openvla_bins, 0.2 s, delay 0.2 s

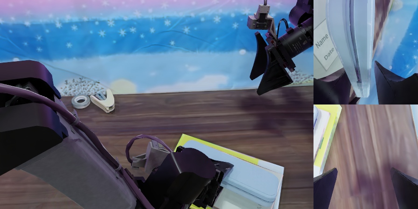R 251 -59 683, -77 51 39, 11 -49 87, 86. L 135 139 555, 53 -19 83, 23 -91 -35, 33. Camera 532, 0 -75 -66

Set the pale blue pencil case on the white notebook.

128 128 128 128 128 128 255 128 126 127 128 128 127 235
